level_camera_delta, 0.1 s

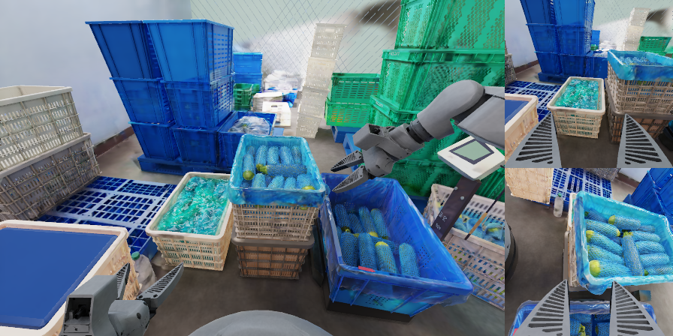R 272 363 545, -44 80 41, 17 -37 91, 72. L -233 456 296, 1 38 93, 100 -1 0, 118. Base. Camera 995, 0 51 86, 100 0 0

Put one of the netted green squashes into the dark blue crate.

R500500500500500500499 B510502501
